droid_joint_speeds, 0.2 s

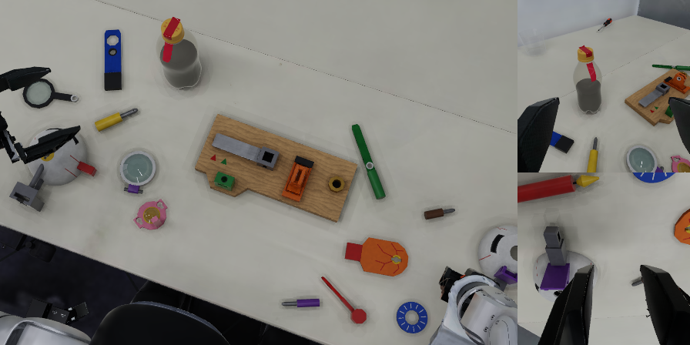R joints -55 -100 68 -9 -53 -45 23, 241 -288 69, 30 -3 -95, 14 99 1, 32. L joints -2 59 41 -1 -39 33 -71, 278 272 198, 72 -66 -21, -68 -74 1, 82. Camera 84 -55 941, 24 8 -97, 31 -95 0

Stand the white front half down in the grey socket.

[-0.04, 0.21, 0.01, 0.63, -0.41, -0.31, -0.48, 0.60, 0.00, 0.00, 0.00, 0.00, 0.00, 0.00, 0.00, 0.00]
